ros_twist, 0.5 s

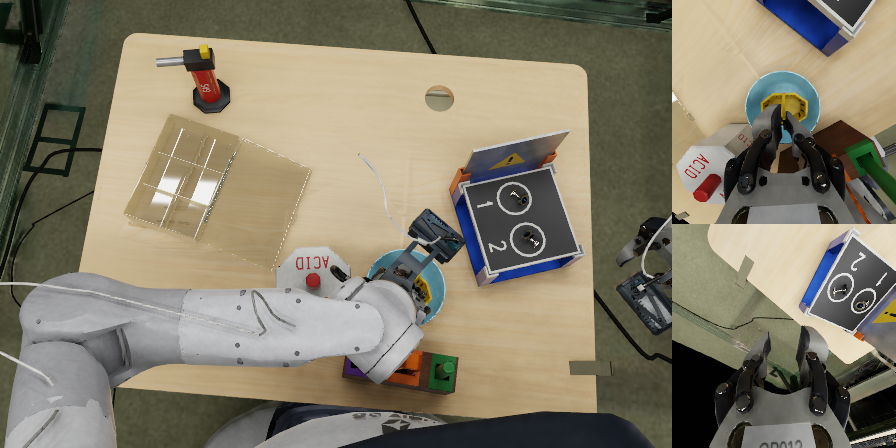R 357 -328 171, -8 23 -97, 75 66 10, 36. L 328 -38 79, 40 -26 -88, -59 -81 -3, 3. Camera 125 50 1030, 29 2 -96, 8 -100 0

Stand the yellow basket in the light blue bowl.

right_twist: {linear: {x: 0.000, y: 0.000, z: 0.000}, angular: {x: 0.00, y: 0.00, z: 0.00}}
right_gripper: {position: 0.036}
left_twist: {linear: {x: 0.000, y: 0.000, z: -0.021}, angular: {x: 0.00, y: 0.00, z: 0.00}}
left_gripper: {position: 0.000}
